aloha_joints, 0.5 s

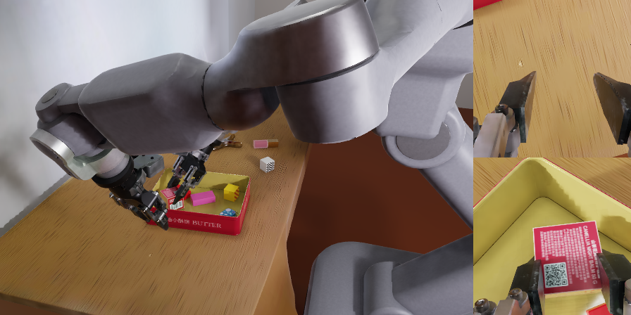R joints -5 69 -64 83 75 -27 21, 506 135 33, 41 49 -77, 77 -64 0, 37. L joints -12 -26 62 -77 -21 -12 73, 436 342 137, -11 -41 -91, -97 26 0, 45. Camera 121 877 643, 24 -83 -51, -96 -28 0
[-0.211, -0.455, 1.078, -1.345, -0.358, -0.214, 1.276, 0.51, -0.092, 1.198, -1.119, 1.444, 1.304, -0.478, 0.369, 0.42]

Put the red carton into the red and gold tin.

[-0.211, -0.455, 1.078, -1.345, -0.358, -0.214, 1.276, 0.51, -0.080, 1.175, -1.114, 1.489, 1.317, -0.491, 0.390, 0.64]
